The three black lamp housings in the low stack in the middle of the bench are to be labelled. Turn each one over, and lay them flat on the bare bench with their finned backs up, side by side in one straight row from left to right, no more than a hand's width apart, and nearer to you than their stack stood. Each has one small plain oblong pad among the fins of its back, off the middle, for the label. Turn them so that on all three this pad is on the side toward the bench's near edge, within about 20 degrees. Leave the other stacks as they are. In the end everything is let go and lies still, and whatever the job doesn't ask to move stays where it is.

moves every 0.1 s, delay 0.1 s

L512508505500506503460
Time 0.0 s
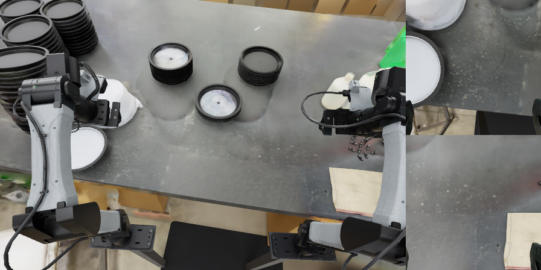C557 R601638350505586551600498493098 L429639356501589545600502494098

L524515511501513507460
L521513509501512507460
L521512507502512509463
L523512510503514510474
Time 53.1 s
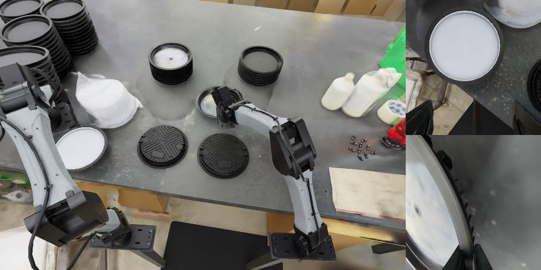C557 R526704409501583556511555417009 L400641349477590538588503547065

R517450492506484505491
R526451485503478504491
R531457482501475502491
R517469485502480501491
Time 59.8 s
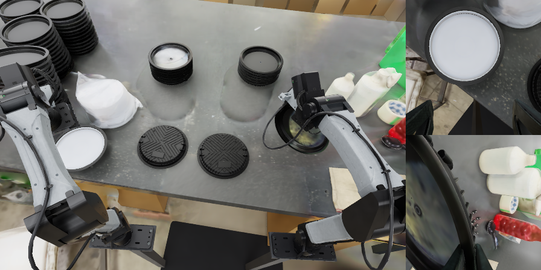C557 R597650374552562559552422536009 L400641349477590538588503547065

R512496493507495477491
R511498493506497479491
R510498493505498481491
R509497493506499482491
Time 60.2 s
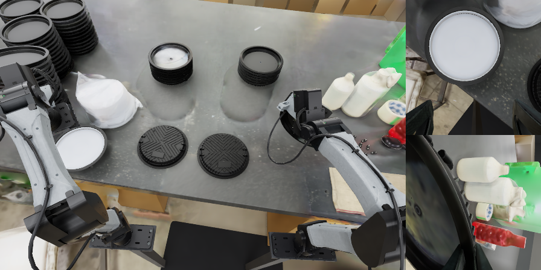C557 R599651374555546569536412530009 L400641349477590538588503547065

R506499489506501484491
R504502485506503484491
R499506481506505486491
R496509479506506487491
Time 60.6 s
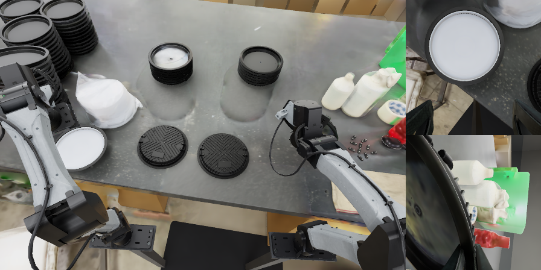C557 R598652371557533575525406523009 L400641349477590538588503547065

R496510480506507489491
R497511481506507490491
R499511482505507491491
R499512483504507491491
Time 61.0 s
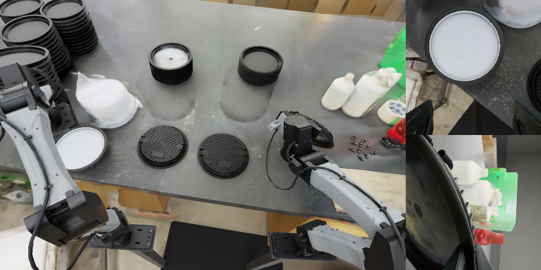C557 R594657367559524577518403516009 L400641349477590538588503547065

R499511485504507492491
R499512486504506493491
R500514486503507493491
R501517486501507493491
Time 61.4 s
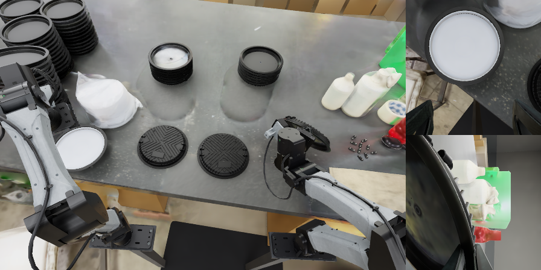C557 R592661364560517578514402510009 L400641349477590538588503547065

R499522483499507493491
R497527479498507493491
R494526476497506495514
R493523475496506497512
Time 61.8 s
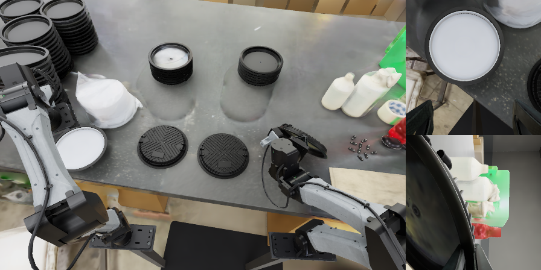C557 R590667360562515577510401511011 L400641349477590538588503547065

R494523477495505500531
R494514482500505504523
R492506489504506510534
R488502495506506513524
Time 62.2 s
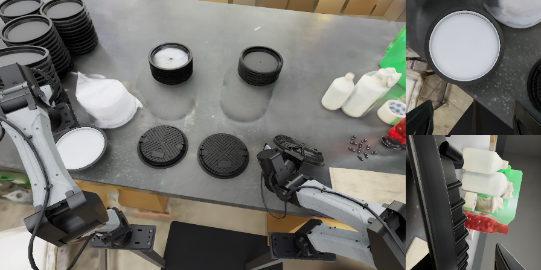C557 R588678351563527573507405529060 L400641349477590538588503547065

R484511497506505516511
R482523497503504517500
R484520499503503513500
R484523500500503512500
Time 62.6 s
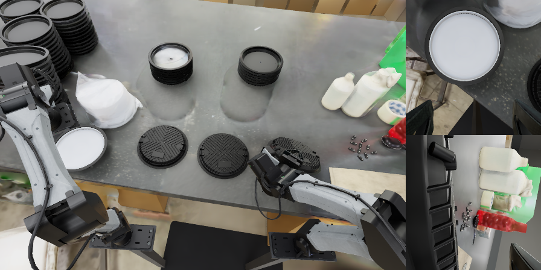C557 R585686349561536571520407531065 L400641349477590538588503547065

R483527499498502511500
R486520500498501508500
R489518500498501506500
R491518501497500504500
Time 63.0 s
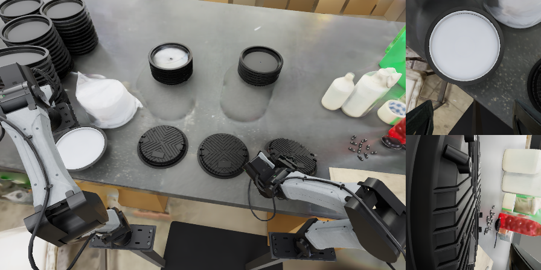C557 R582693348557546568530411535065 L400641349477590538588503547065

R494524499495500503500
R498527497493501503500
R493520486493501502500
R486513476493501501500
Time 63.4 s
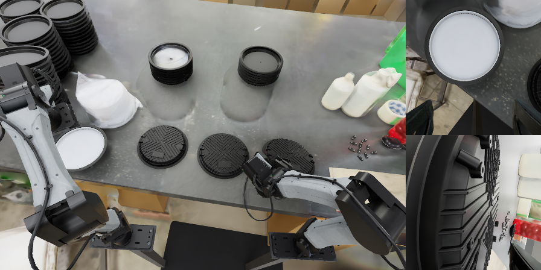C557 R579701345554555564534417544065 L400641349477590538588503547065

R479500472495502503500
R471488479500503508500
R475486491505504509500
R479471491503504509500
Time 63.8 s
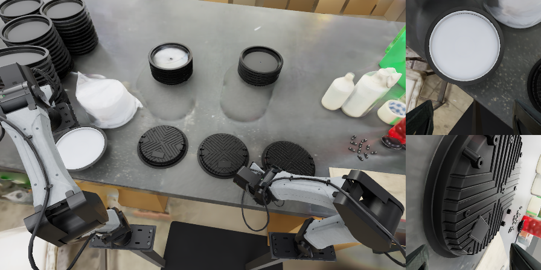C557 R573700337552561560536421550065 L400641349477590538588503547065

R482451489501503507500
R482458496503502508500
R484478502505502507500
R493495502503501501500
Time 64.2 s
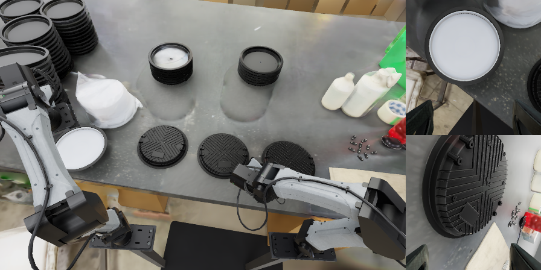C557 R569688335549565558543424549065 L400641349477590538588503547065

R496498501
R496498502
R496497502
R497497503
